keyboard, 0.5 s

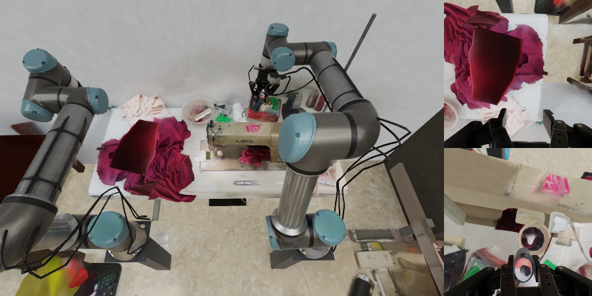R 173 842 765, -10 98 -18, -98 -13 -17, 32. L -513 762 636, 0 97 24, -100 0 -1, 60. Camera 1072, 0 86 52, 100 0 0

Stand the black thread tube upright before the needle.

R> a45 r77 s88 e11 x32
